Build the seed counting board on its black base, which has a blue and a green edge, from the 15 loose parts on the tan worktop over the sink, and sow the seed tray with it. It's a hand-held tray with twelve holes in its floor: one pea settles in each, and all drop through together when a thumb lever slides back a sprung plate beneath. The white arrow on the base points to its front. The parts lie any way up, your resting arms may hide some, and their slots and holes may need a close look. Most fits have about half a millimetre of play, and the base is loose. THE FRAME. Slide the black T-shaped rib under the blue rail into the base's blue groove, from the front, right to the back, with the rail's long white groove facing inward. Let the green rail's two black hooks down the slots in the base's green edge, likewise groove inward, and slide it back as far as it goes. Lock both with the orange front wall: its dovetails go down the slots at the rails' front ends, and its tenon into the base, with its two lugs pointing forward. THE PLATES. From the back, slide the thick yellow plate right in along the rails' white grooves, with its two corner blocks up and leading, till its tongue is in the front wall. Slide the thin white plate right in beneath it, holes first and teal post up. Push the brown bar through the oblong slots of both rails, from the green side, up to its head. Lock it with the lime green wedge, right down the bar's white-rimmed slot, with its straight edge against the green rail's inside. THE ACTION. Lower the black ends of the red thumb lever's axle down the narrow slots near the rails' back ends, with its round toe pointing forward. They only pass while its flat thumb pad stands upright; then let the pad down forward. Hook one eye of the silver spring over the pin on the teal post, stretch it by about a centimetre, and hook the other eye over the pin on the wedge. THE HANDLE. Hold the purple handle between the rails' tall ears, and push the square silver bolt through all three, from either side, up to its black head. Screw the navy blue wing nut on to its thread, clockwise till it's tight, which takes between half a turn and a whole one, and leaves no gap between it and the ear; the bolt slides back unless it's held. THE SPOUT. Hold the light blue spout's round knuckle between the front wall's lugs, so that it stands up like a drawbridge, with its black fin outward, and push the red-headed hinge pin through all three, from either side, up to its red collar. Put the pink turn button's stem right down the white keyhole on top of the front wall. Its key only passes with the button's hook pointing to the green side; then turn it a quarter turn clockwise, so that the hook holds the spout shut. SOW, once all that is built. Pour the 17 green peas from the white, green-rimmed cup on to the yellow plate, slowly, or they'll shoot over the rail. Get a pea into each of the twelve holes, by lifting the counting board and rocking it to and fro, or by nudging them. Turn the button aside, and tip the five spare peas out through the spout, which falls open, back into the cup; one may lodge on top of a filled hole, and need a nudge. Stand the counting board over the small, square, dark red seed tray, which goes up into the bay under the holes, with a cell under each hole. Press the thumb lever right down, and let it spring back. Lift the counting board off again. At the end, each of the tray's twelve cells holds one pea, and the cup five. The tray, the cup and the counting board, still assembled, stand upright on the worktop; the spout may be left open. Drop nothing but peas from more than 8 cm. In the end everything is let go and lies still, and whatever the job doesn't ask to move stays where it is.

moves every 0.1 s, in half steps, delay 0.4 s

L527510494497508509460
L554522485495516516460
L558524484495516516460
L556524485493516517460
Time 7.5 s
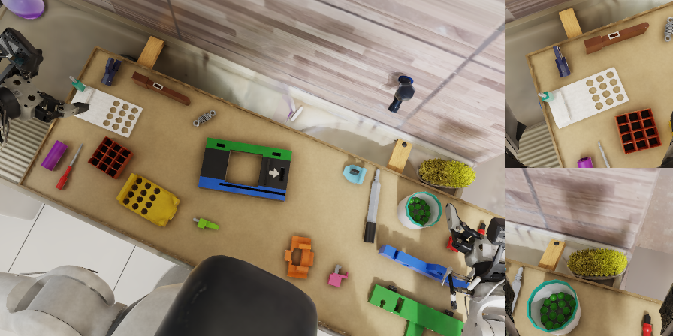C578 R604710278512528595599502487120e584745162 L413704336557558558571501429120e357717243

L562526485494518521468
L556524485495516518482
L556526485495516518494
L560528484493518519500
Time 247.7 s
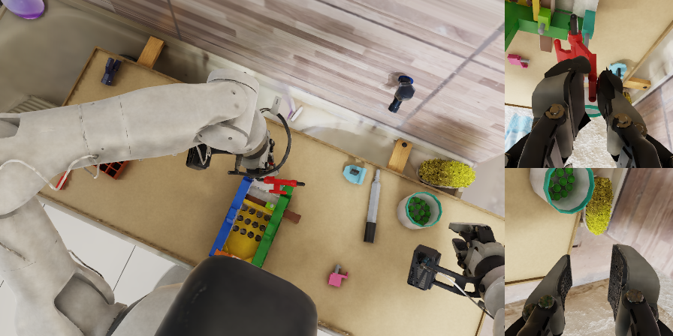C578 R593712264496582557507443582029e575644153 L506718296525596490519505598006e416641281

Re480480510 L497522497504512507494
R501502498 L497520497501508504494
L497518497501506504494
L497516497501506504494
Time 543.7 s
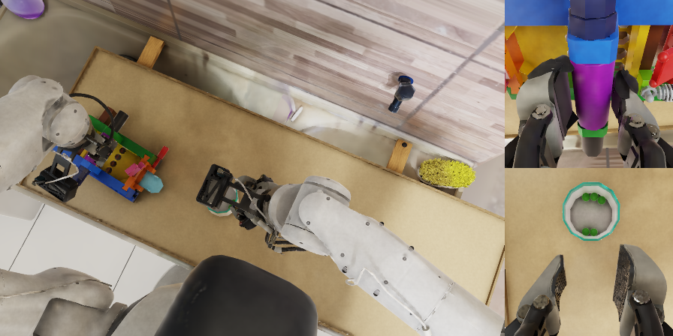C578 R491720281450583523540499592039e577649214 L418737309501600500415501553029e392630248

L523454528
L544464549
L547472550
L546486549
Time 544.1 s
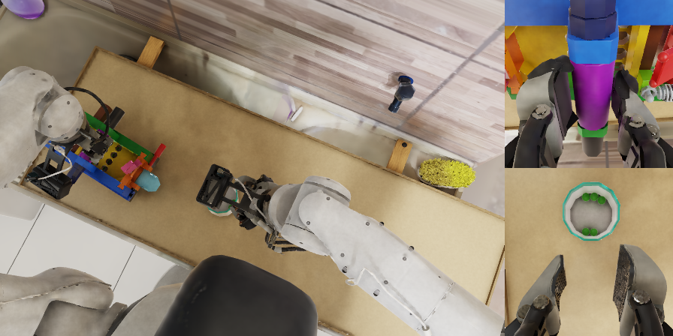C578 R491720281450583523540499592039e577649214 L418729309501600499415502553029e393629246

L551498551
L556502552
L556506552
L558510551
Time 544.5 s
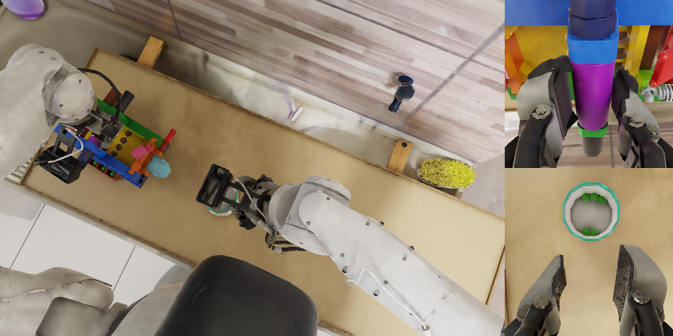C578 R491720281450583523540499592039e577649214 L426724316501600500415501553029e397628250

L555512550
L550520545
L541524538e543512537
L532522528e538512528
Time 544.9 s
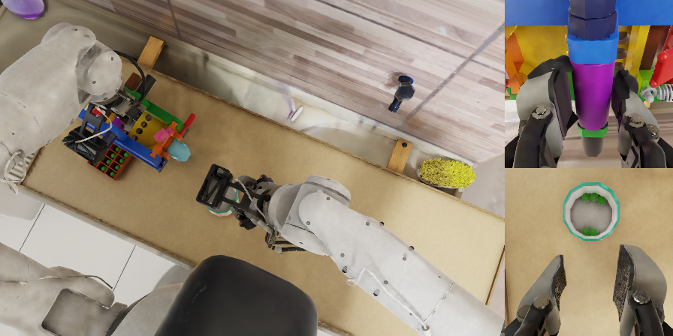C578 R491720281450583523540499592039e577649214 L436726326501600499415501553029e405630261

L524516524
L521510521
L517502516
L509504510
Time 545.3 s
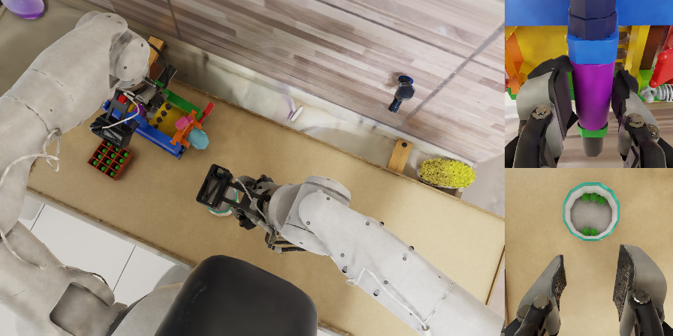C578 R491720281450583523540499592039e577649214 L445731333501600499415501553029e413633269

L506506506
L504508505
L503502503
L502498501
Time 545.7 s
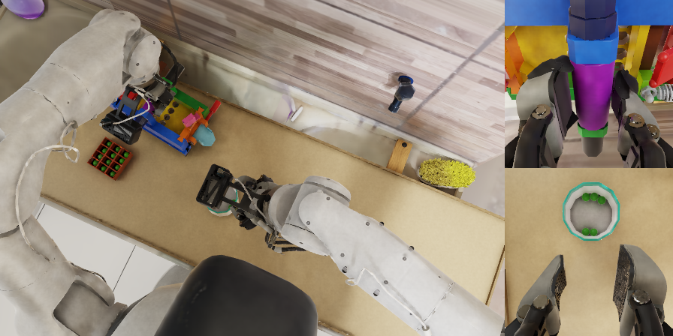C578 R491720281450583523540499592039e577649214 L448734336501600499415501553029e416635273

L501498498
L501498496
L500500494
L500500494
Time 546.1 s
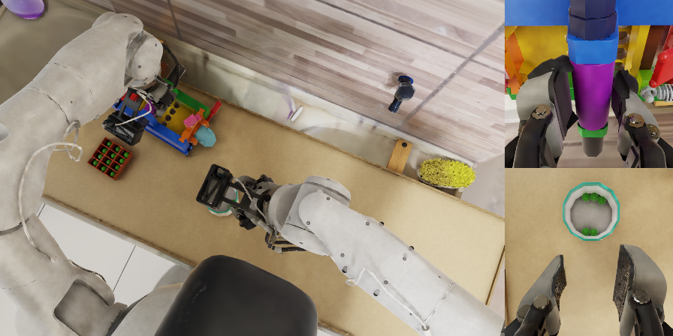C578 R491720281450583523540499592039e577649214 L448737336501600499415501553029e417635274

L501500496
L503500495
L503500495
L501500496
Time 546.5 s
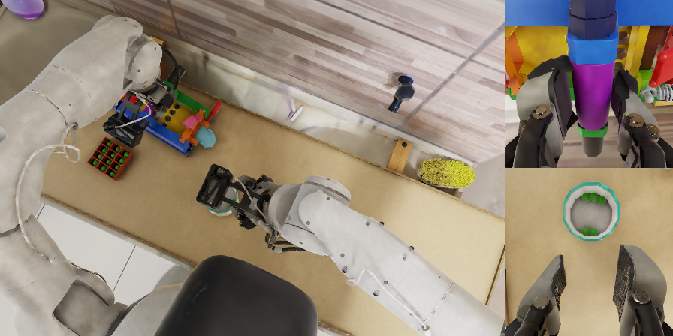C578 R491720281450583523540499592039e577649214 L448737335501600501415500553029e416635273

L501500496
L501500496
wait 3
L501500498500500500518
L502500499500500500518
L500500500500500500515
L500498506
L499498504
L499500504
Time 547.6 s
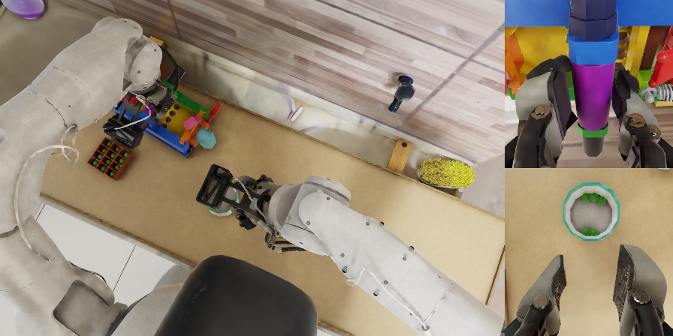C578 R491720281450583523540499592039e577649214 L448737334501600500415501553036e416634273

hold
L499470502
L498440501
L471430507504484499500
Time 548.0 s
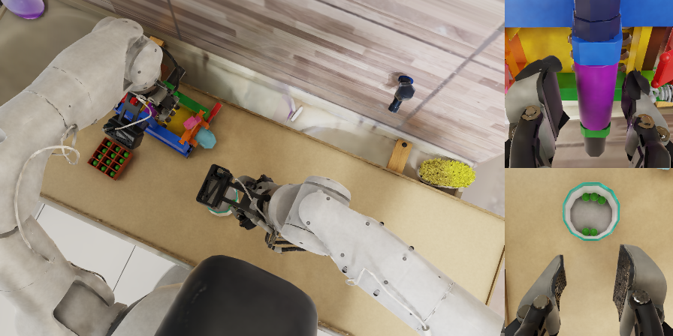C578 R491720281450583523540499592039e577649214 L448737334501600500415501553045e416634272

L440440510504470499500
L426458506503464497500
L430470503503464495500
L453484498499478496500
L454490493497476497500
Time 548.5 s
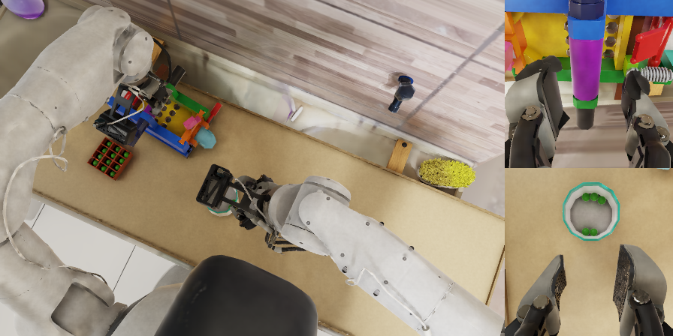C578 R491720281450583523540499592039e577649214 L444727335501600501412500547045e414632268

L442490489496466495500
L435494480496462493500
L439498477493462492500
L446506473491464490500
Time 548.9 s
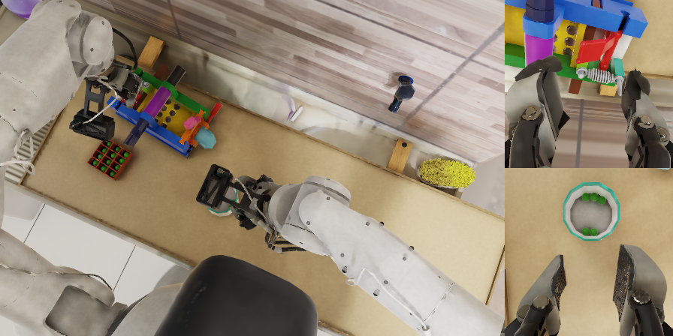C578 R491720281450583523540499592039e577649214 L432721335502600502404502527045e407630263

L451510469490464488500
L460516464488466489500e480502483
L464520463486466488500e484502488
L471524459484466488500
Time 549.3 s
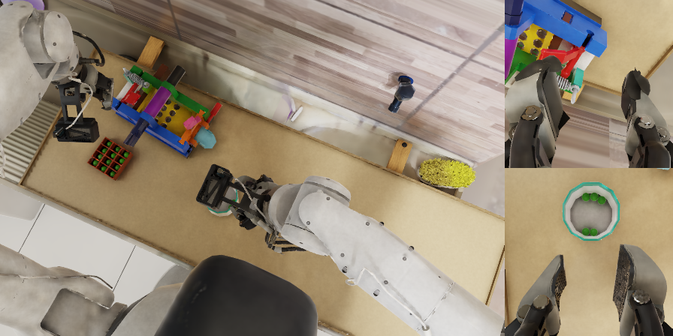C578 R491720281450583523540499592039e577649214 L419721332507600499400507500045e401630259

L479526458481468487500
L490528459481474487500
L496526466484478488500
L499520471486482490500
